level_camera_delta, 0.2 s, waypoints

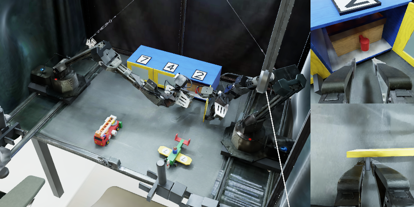R 255 1035 1025, -44 89 13, 27 -1 96, 8. L 175 1022 1172, 69 36 63, 67 2 -74, 28. Camera 1076, 0 68 73, 100 0 0

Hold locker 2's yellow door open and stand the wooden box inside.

R500500500500500500497 L474487477497504501501
